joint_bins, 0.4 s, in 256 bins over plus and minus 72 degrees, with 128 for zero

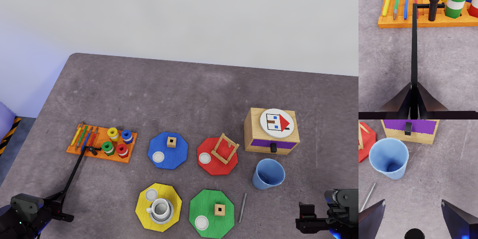R joints -6 64 63 -53 -9 -12, 294 -314 200, 57 8 -82, 14 -99 0, 69. L joints 36 69 15 9 32 27, 271 389 39, 80 -8 -59, -9 -100 1, 8. Camera 152 -4 782, 51 7 -86, 12 -99 -1

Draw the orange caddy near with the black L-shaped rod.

128 128 128 128 128 128 197 129 111 151 80 133 141 0
